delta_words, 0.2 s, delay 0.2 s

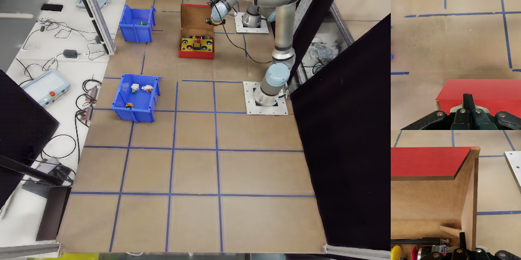R 158 866 1260, 4 72 69, 100 -1 -5, 4. L -23 717 1288, 2 92 40, 100 0 -4, 1. Camera 1020, 3 89 46, 100 -3 0

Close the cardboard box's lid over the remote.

R down 2 near 3 tipaway 2 ccw 1 close 4 L right 6 down 24 away 14 tipnear 1 close 1
